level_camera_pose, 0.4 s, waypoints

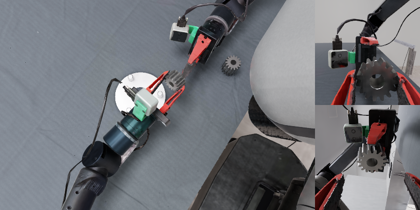R 76 578 246, -53 -16 -83, -13 99 -11, 67. L 35 571 206, 68 -12 72, 72 1 -69, 42. Camera 708, 0 96 26, 100 0 0
R519644312447484417487599489067 L509643301568488572572501431042

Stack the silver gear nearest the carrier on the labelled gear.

R512642304448480417493598481068 L509642301569487571572501431000
